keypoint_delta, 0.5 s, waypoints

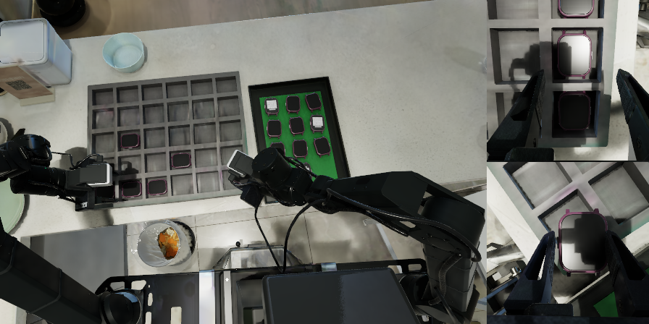R -2 713 148, -56 77 31, 47 -1 88, 41. L -317 709 118, 50 86 6, 12 0 -99, 59. Camera 799, 0 97 25, 100 0 0

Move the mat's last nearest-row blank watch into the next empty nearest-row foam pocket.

R375510530508495421445495413 L500500500501500495500501504
